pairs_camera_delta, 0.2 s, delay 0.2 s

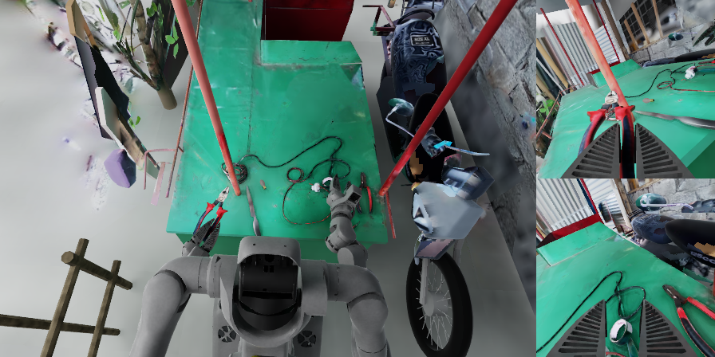R 300 9 1319, 19 -55 81, 87 49 12, 51. L -207 177 1258, 41 -69 60, 81 58 11, 20. Camera 1291, 1 -48 -88

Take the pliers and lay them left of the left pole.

R: position x=+40 y=-13 z=+27 rotation rx=-5.5 ry=+4.0 rz=-7.3 grip=+1 | L: position x=-50 y=-15 z=+22 rotation rx=-6.1 ry=+2.1 rz=-10.3 grip=-20
